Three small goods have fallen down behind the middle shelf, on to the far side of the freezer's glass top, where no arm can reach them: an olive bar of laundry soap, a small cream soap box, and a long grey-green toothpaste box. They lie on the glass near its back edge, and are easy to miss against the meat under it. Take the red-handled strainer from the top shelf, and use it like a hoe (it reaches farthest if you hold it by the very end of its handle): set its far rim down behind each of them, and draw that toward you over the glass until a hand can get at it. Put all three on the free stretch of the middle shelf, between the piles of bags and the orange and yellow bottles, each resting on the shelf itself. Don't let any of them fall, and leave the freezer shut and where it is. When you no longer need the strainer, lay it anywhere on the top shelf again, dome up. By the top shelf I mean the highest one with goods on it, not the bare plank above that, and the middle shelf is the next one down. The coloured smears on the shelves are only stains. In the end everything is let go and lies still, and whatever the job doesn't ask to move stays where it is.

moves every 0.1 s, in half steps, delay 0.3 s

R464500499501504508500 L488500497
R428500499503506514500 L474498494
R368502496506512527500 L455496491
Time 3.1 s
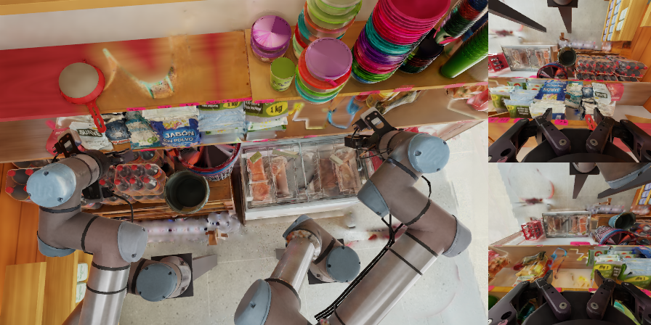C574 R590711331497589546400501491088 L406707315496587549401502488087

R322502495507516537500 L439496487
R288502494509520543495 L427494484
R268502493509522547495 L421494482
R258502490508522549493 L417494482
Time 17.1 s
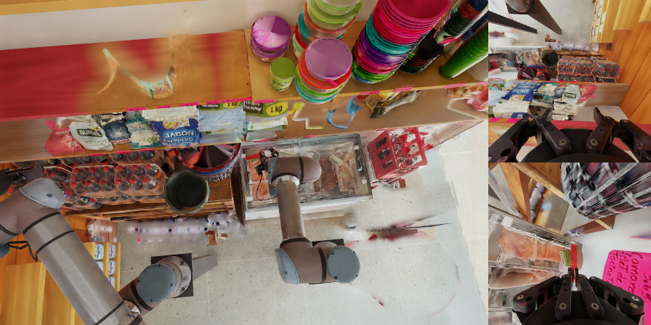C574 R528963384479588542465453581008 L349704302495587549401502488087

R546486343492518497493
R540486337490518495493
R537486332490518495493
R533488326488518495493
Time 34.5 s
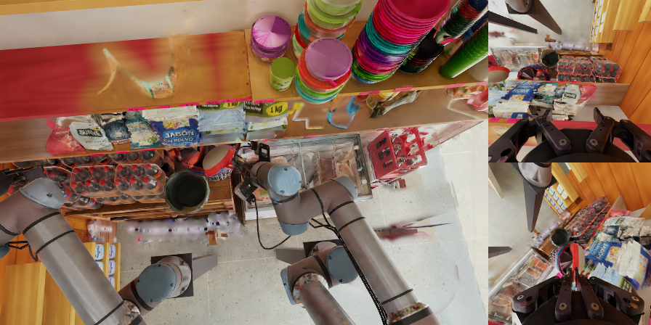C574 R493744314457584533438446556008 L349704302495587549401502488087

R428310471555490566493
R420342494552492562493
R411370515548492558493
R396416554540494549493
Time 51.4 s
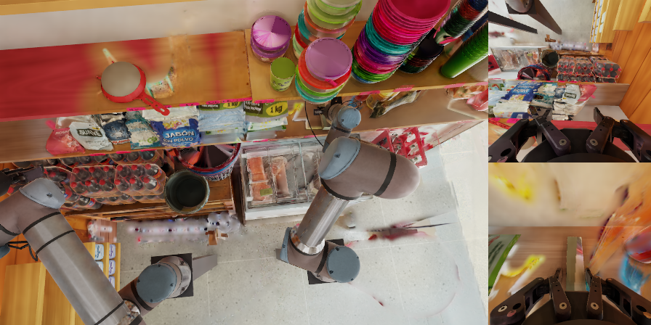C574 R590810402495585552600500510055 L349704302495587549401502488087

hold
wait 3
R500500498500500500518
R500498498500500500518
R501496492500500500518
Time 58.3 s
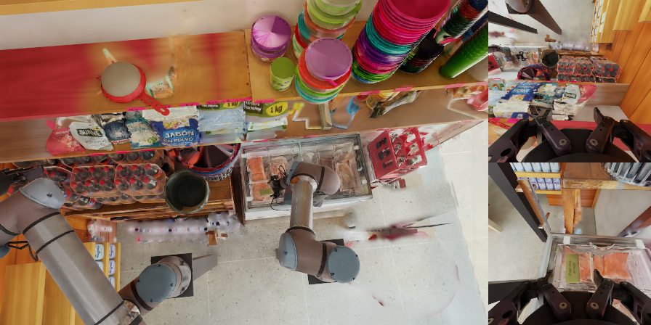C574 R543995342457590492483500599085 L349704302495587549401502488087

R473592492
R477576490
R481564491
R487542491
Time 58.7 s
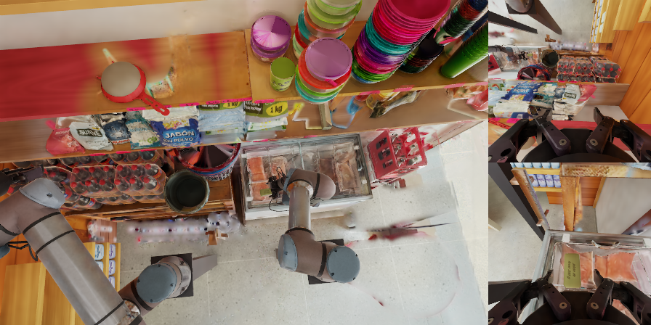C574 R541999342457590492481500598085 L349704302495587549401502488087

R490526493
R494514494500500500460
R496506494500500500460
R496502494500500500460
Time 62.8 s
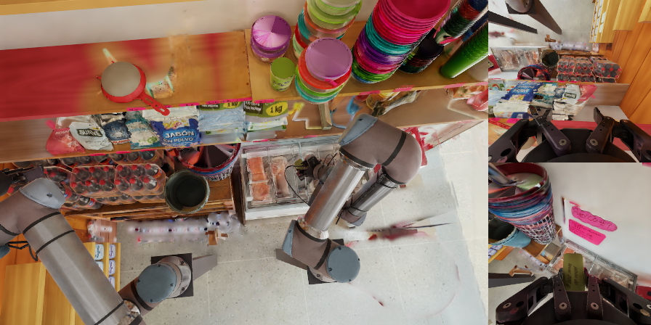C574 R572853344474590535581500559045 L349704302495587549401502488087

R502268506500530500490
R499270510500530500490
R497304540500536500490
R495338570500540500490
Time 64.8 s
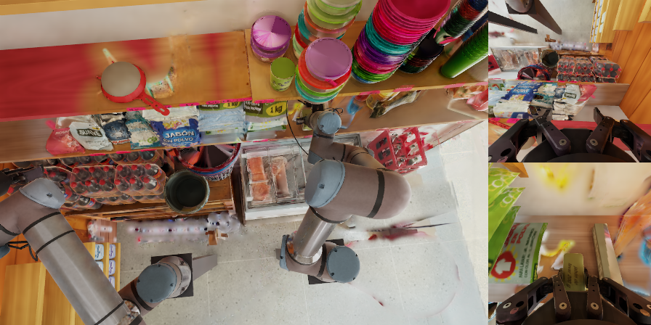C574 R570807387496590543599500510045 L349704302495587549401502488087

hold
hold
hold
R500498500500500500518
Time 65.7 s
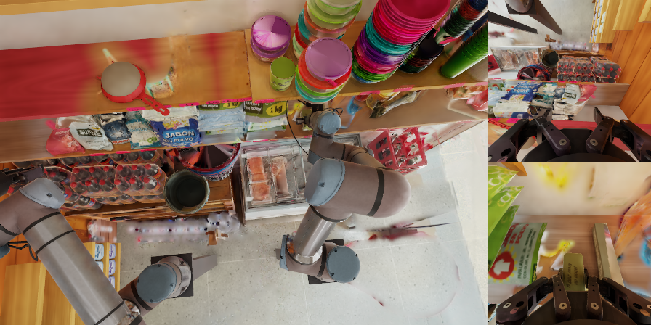C574 R570807387496590543599500510045 L349704302495587549401502488087

R511462375
R514462343
R520482319
R524502307500496502500
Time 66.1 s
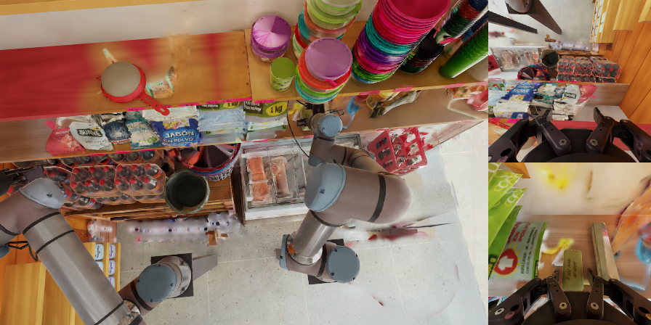C574 R571804383496590544599500510063 L349704302495587549401502488087

R531544328500490502500
R537582350500484502500
R546632395502478502507
R553670430502472502507
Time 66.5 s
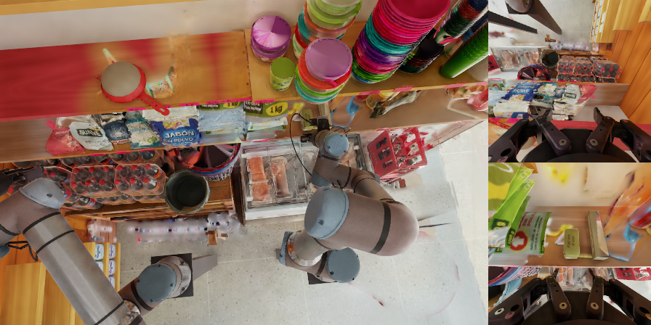C574 R573801363495590543599500511063 L349704302495587549401502488087

R559698458502468502511
R562716475502464502510
R563726483502462502511
R563732487502462502507
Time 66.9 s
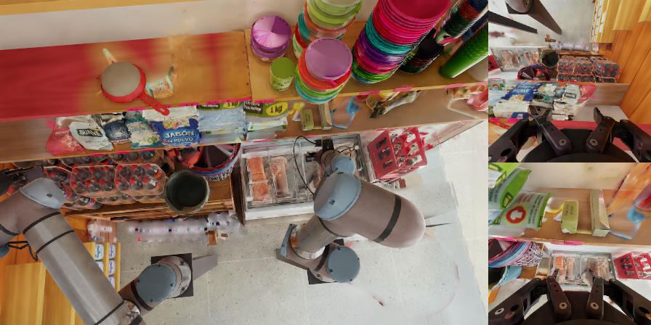C574 R579815349491590543598501519064 L349704302495587549401502488087

R565734489504462502509
R567736489504462502507
R567738489504462502508
R567738489504462502506
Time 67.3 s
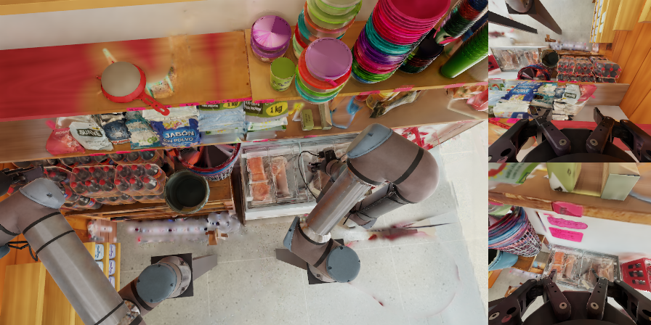C574 R587842347484589542594501534074 L349704302495587549401502488087

R569738487504462502507
R569736487502462502505
R571736485502462502505
R571736483502462502500
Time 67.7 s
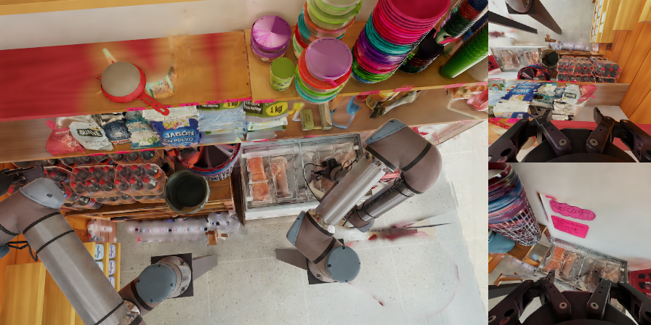C574 R596870346477589540587501548081 L349704302495587549401502488087

R573736483502462502500
R574734481502462502500
R576734480502462502500
R576732480502462502500
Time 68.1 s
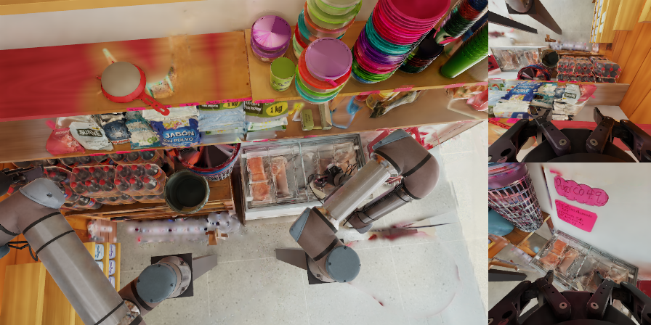C574 R605899345470588536579501562086 L349704302495587549401502488087

R578732478502464502500
R578732476502464502500
R580732476502464502500
R580732476502464502500
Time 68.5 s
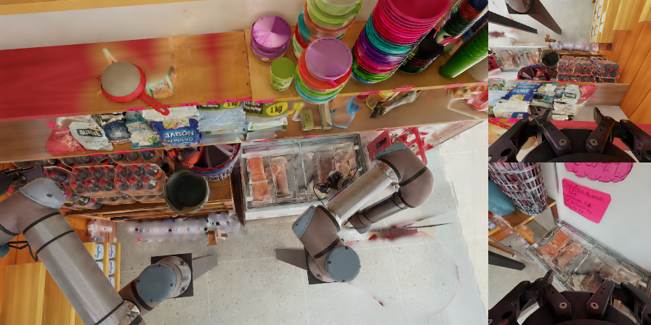C574 R615927343464588532568501574087 L349704302495587549401502488087

R574726477502466502500
R568722479502468502500
R552712482502476502500
R537704485502482502500
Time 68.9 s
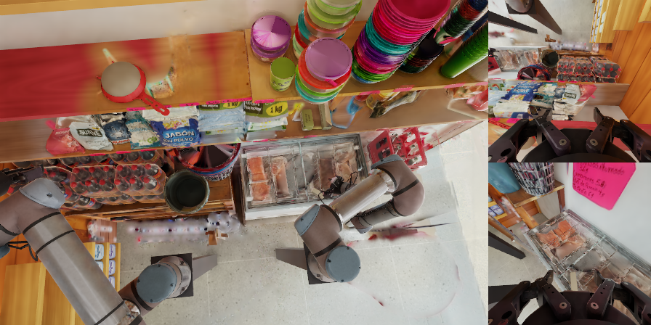C574 R625955341460587527556500583087 L349704302495587549401502488087

R521674490500488502500
R511646493500492502500
R502598494
R500562496
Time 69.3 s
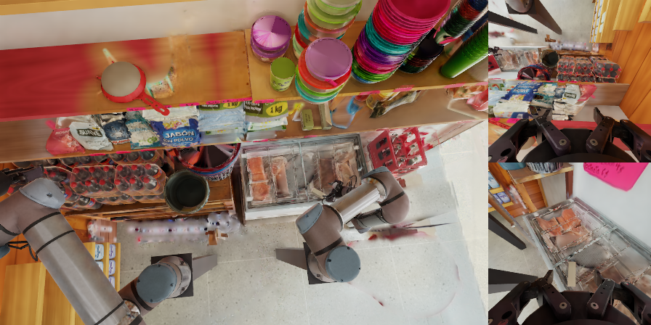C574 R632982339456587523546500589087 L349704302495587549401502488087

R498532496
R498516498
R496508498
R496504498
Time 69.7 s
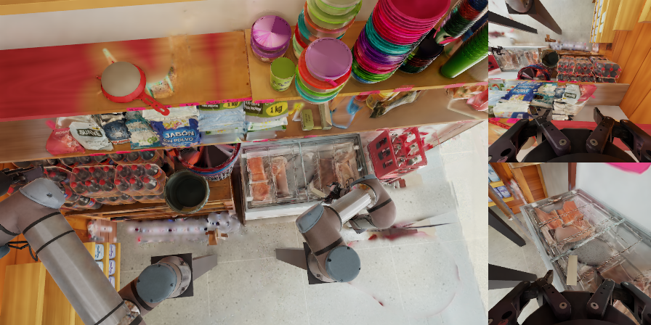C574 R634995338455587522544500590087 L349704302495587549401502488087

R496502498
hold
hold
hold
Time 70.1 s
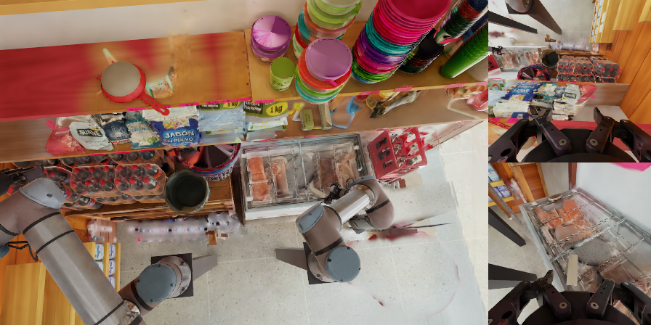C574 R633997338455587522544500590087 L349704302495587549401502488087

hold
R494518504500504500500
R489536507500508500500
R483564513500512500500
R477584516500514500500
R475588516500512500500
R477588514500508500500
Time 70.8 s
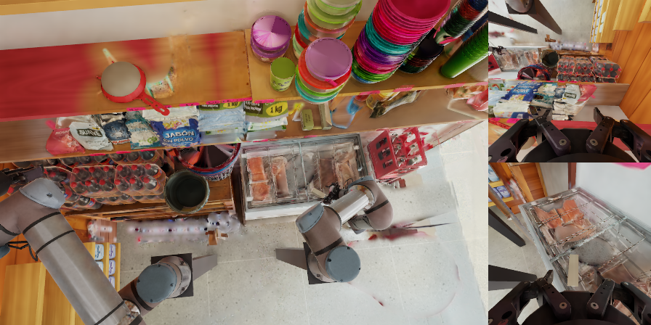C574 R633999338455587522545500589087 L349704302495587549401502488087

R481574513
R483560511
R489540507
R492524505
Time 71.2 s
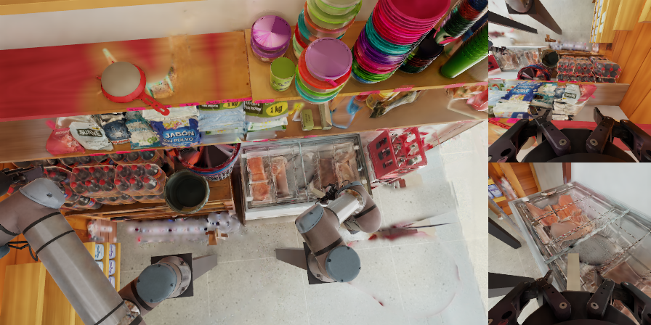C574 R630999340456587524549501587087 L349704302495587549401502488087

R496512504500500500460
R498504504502500500460
R500498502502500500460
R500494502
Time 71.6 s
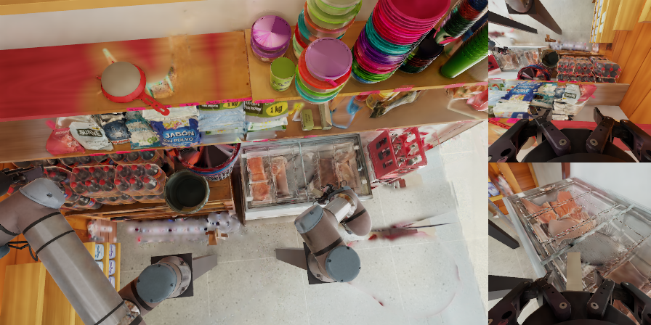C574 R628999341457587524550501587087 L349704302495587549401502488087

R500494502500500500460
R502496502500500500460
R504496502500500498460
R504498502500500498460
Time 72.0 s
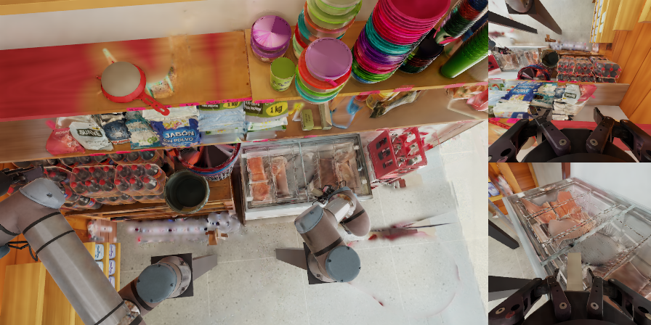C574 R628999341456586525550500587055 L349704302495587549401502488087

R504498502500500498460
R504498502
hold
hold
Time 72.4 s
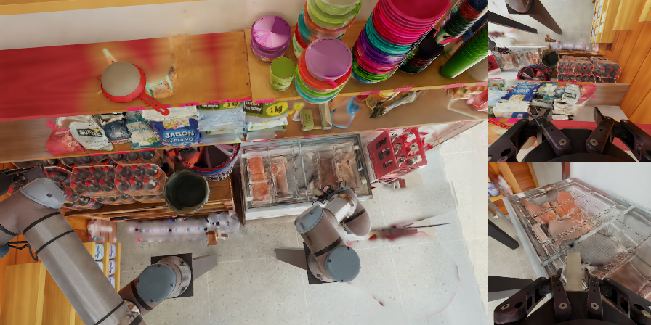C574 R628999341457587525550500587049 L349704302495587549401502488087

hold
hold
hold
R498476500
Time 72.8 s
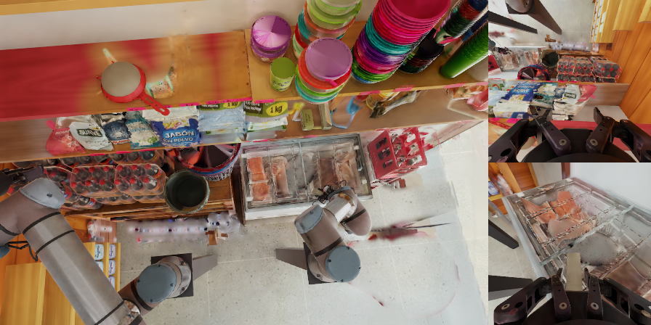C574 R628999341457587525550500587049 L349704302495587549401502488087

R498452500
R498408500500502500490
R496372502500504500490
R492330503500512500490
R486300505500518500490
R481276507500524502490
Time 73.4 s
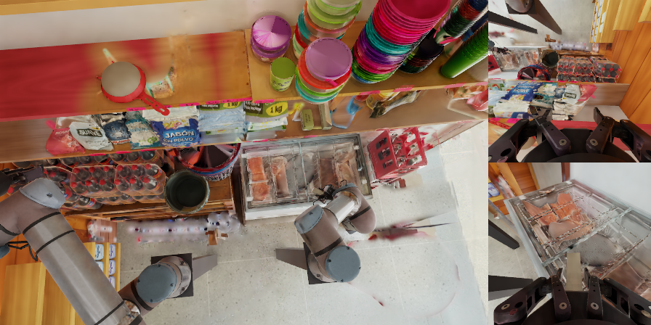C574 R628999341457587525550500587049 L349704302495587549401502488087

R477262508500528502490
R475254508500530500490
R473250510500532500490
R473248510500534500490
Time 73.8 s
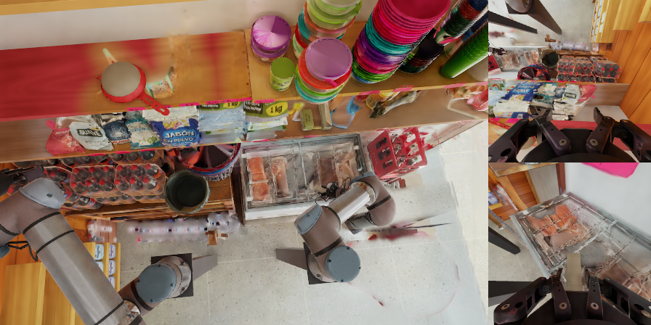C574 R627988342459587527556500583049 L349704302495587549401502488087

R473248510500534500490
R473248510502534500490
R473248510502534500490
R473248510502534500490
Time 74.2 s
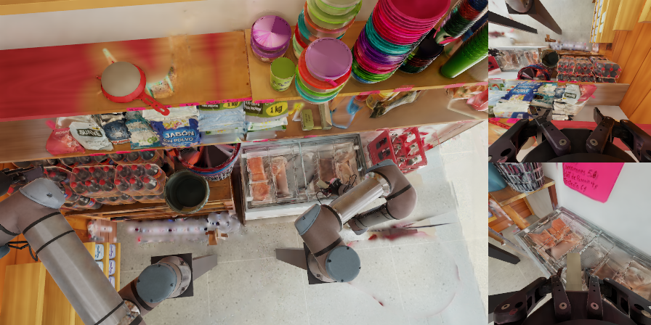C574 R625958343463587532566500575049 L349704302495587549401502488087

R473248510500534500490
R473248510500534500490
R473248510500532500490
R475250508500532500490
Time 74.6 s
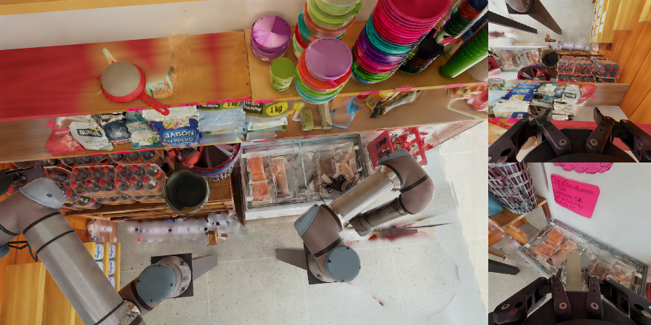C574 R622928344468587538576500565049 L349704302495587549401502488087

R477250508500530500490
R479250508500530500490
R481250509500528500490
R481252507500526500490
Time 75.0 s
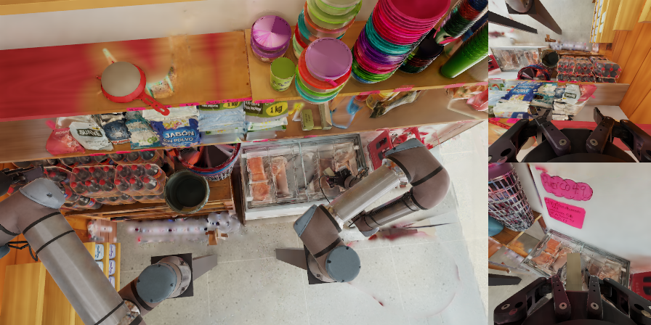C574 R619897346473587542584500554049 L349704302495587549401502488087

R483252507500526500490
R484252505500524502490
R486252505500522500490
R488252505500520500490
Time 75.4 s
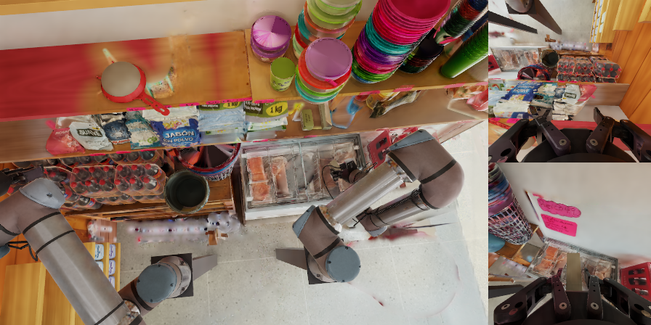C574 R617867347479587545590500543049 L349704302495587549401502488087

R490252505500520500490
R492254505500518500490
R491256507500518500490
R489290533500520500490
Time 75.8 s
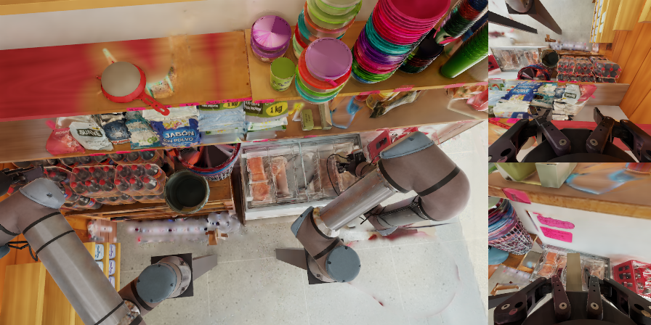C574 R616837349483587547594500534049 L349704302495587549401502488087

R490320559500522500490
R486384611500526500490
R482438655500530500490
R480484687502528500490
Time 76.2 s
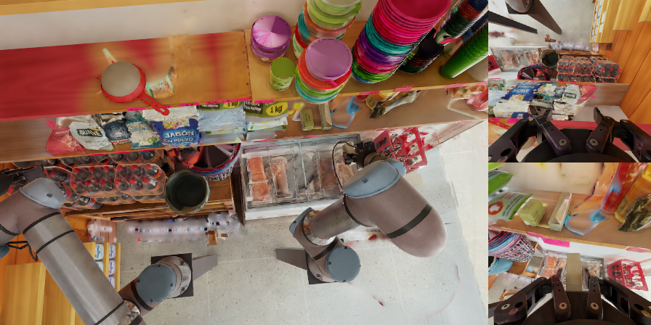C574 R616808351487587548596500527049 L349704302495587549401502488087

R479516705502524500490
R479536693502516500490
R481546677502510500490
R484550627
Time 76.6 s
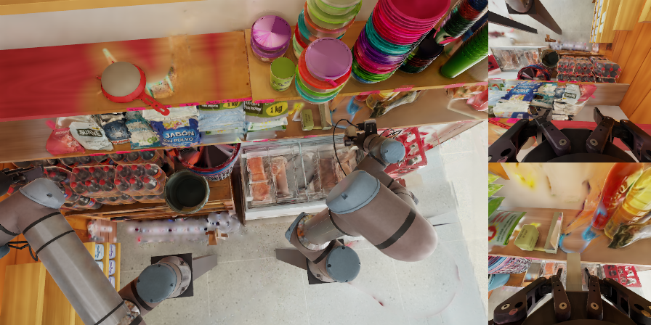C574 R614798367492587549599500516049 L349704302495587549401502488087

R490552585
R492546550
R496540526
R499528512
